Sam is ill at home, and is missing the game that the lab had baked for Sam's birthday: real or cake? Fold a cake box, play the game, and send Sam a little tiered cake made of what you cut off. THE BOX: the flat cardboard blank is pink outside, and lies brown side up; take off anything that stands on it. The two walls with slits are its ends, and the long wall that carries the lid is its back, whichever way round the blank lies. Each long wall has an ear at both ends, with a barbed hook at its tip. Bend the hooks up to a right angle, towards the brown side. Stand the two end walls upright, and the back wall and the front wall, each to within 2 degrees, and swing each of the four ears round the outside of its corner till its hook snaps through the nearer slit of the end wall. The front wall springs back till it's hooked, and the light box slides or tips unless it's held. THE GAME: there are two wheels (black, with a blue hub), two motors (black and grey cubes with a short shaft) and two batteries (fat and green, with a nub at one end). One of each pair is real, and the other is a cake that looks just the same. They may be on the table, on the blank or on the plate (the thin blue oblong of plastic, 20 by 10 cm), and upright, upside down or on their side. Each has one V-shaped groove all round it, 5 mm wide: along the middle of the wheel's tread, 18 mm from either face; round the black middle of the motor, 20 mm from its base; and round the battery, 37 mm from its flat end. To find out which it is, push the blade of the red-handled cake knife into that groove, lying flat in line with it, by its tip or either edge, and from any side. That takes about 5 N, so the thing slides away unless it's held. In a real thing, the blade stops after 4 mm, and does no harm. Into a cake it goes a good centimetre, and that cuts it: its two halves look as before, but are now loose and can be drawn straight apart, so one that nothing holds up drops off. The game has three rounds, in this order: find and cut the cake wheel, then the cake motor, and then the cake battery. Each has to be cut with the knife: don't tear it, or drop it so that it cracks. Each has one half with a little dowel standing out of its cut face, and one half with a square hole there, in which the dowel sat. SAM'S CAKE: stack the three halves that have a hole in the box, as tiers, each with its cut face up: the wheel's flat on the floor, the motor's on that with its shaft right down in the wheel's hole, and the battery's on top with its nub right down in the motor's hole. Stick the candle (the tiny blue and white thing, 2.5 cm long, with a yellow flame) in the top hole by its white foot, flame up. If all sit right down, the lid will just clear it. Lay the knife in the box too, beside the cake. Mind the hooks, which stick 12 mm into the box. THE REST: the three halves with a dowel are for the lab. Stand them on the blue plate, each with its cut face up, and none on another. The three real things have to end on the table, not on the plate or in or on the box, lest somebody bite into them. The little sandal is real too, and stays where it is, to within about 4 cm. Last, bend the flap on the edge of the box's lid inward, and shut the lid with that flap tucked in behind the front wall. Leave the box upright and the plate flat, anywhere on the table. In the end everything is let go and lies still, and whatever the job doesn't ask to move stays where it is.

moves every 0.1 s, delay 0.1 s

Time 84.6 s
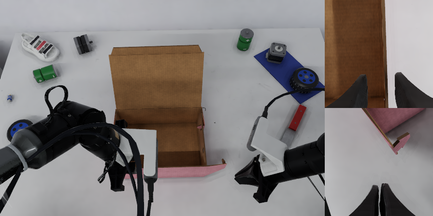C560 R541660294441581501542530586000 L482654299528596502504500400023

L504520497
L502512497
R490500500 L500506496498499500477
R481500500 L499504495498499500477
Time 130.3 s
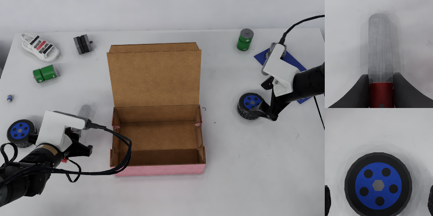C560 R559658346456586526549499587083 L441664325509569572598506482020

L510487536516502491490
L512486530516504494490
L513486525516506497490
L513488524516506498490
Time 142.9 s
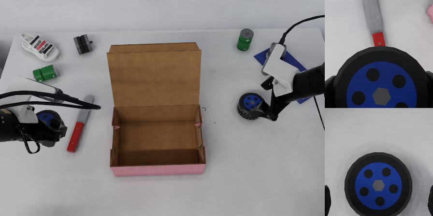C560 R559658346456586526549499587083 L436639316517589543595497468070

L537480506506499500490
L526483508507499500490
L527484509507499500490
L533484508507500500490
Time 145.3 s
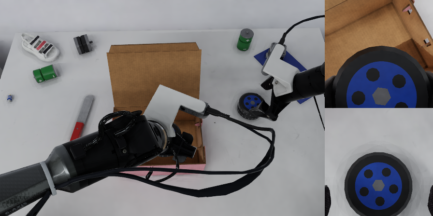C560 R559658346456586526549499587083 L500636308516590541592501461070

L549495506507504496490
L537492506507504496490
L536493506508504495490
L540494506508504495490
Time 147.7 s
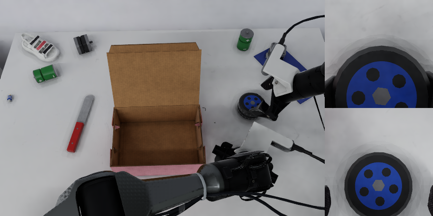C560 R559658346456586526549499587083 L546669307516591539589503455070

L517480506508504492490
L516482505507504492490
L515481505507504492490
L514481505506505493490
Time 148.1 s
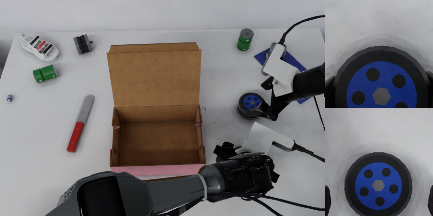C560 R559658346456586526549499587083 L547670308518590540589503455070

L513481504506505493490
L512481504506505494490
L512481504506504494490
L512481504506505494490
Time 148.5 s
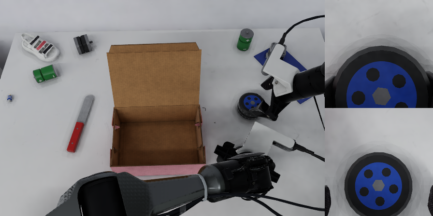C560 R559658346456586526549499587083 L548670308519589541589502455070

L510481503505504494490
L509482503504503495490
L506484502503501496490
L504487502502501497490
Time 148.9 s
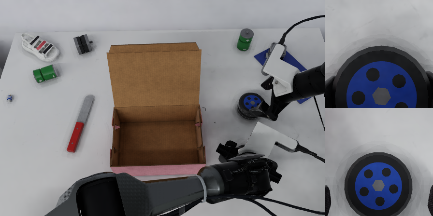C560 R559658346456586526549499587083 L549668309522588543587501452070

L503491501
L502496501
hold
hold
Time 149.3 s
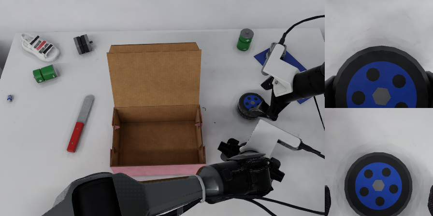C560 R559658346456586526549499587083 L550666309524586544587500451070

hold
L501502500
L501506500
L501509500
L500512500
L498513500
L497514500
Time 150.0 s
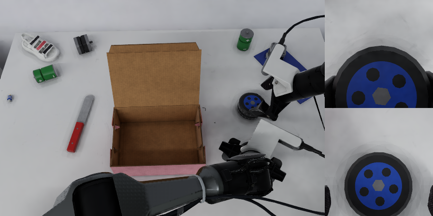C560 R559658346456586526549499587083 L551666309526586544587499451070

L497514499
L497513499
L497511499
L497510499
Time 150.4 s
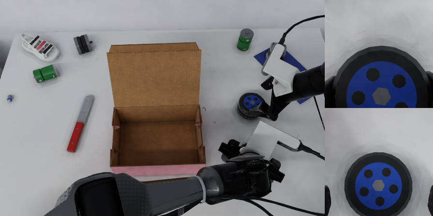C560 R559658346456586526549499587083 L551668309526586544587499451070

L497509499499499502514
L497508499499499502514
L497508499499499502512
L497508499
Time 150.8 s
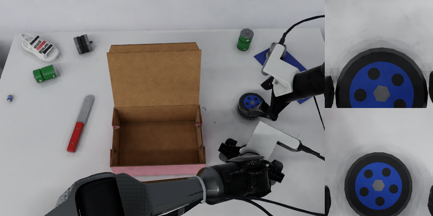C560 R559658346456586526549499587083 L551668309526586544587499451083

L497507499
L498505499
L498503500
L498502500
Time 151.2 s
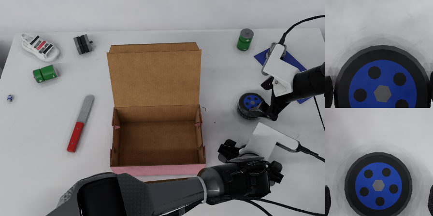C560 R559658346456586526549499587083 L551669309525586544587499451083

hold
R507490498500501500500
R514481497500502500500
R521471493500504500500 L497493498
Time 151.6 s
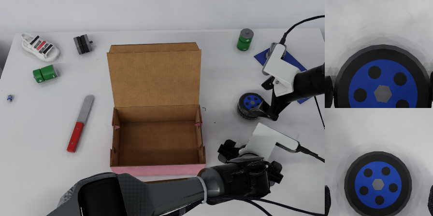C560 R560658345456586526550499587083 L551670309525586544587500451083

R525464490500504499500 L496486496
R525463488500504499500 L496480494
R524464484500504499500 L497475493
R522465479500504500500 L497475492
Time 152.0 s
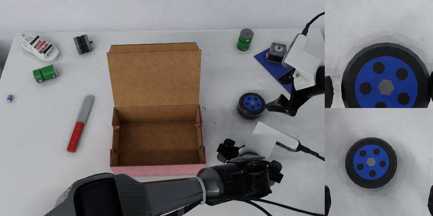C560 R568647343457586528554499584083 L550666309524586544588501452083

R521467478499504500500 L496476492
R517471472499504499500 L493475493499502497500
R514476467499505499500 L489474495499504496500
R511480465499505500500 L487476496499506495500
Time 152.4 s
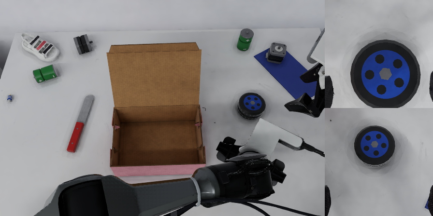C560 R574636336459586531557498582083 L548659306525586544587500451083

R502492461498505500500 L482475498499507493500
R495502460497505500500 L475474500500507491500
R490508459497505501500 L471472501500507490500
R494509473498504501500 L482481501500505492500
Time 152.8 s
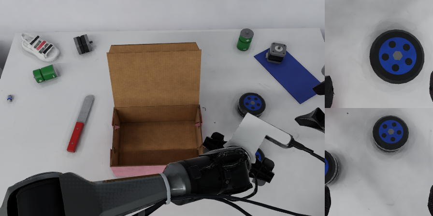C560 R575631323461586533560497580083 L540651305532585541584495446083

R490515479498505500505 L481485501500504492493
R485521480498505500505 L475487502500504492493
R480526477498506501500 L468486502501504491500
R486521485498505501500 L479489503501503492500
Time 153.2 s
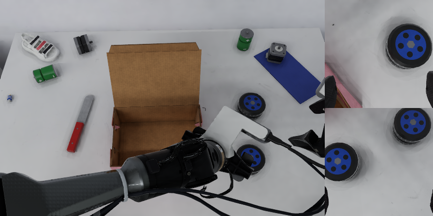C560 R570634314461586533563499578087 L530644305539583540581490442077

R484523490499505501500 L479492504502501491494
R480527492499506501500 L475494504502501491494
R475532489499506501500 L469493504503501490500
R483524493499505501500 L480495505502500492500
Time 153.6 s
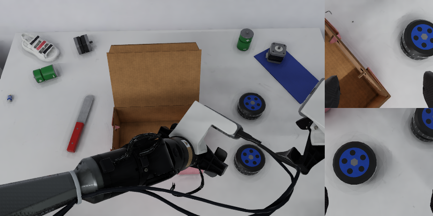C560 R564641308462586534565499576087 L519640306544579542579487441072

R486522497499505500500 L480496506503499492494
R486523499499505500500 L475498507504498491494
R483526498499506500500 L468498508505498490500
R488520499499505500500 L480499507504498492500
